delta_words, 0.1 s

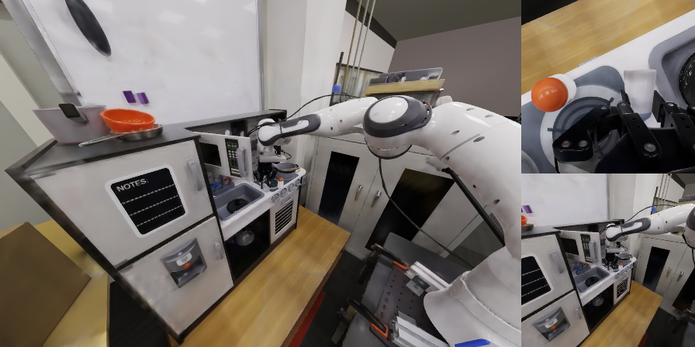R 4 448 666, -5 95 -30, -95 -14 -28, 31. Camera 464, -2 48 88, 100 4 0

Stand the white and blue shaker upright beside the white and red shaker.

R right 2 up 12 near 2 tipaway 5 cw 1 close 31
